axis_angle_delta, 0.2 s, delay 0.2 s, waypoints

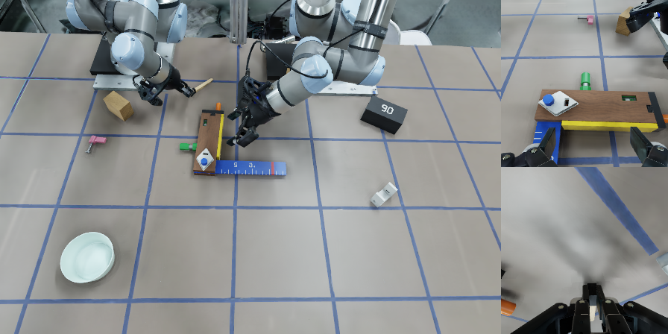R 135 -163 17, -38 37 -85, -70 -72 -1, 12. L 355 -23 91, 0 -67 -74, -100 1 0, 88. Camera 891 -2 803, -51 5 -86, 1 100 5

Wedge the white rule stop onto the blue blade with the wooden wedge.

right position: 0.0 0.0 2.2; rotation: -0.36 0.83 0.43 0.5; gripper: 0.0
left position: 0.0 0.0 0.0; rotation: -0.41 0.47 0.78 0.1; gripper: 8.7
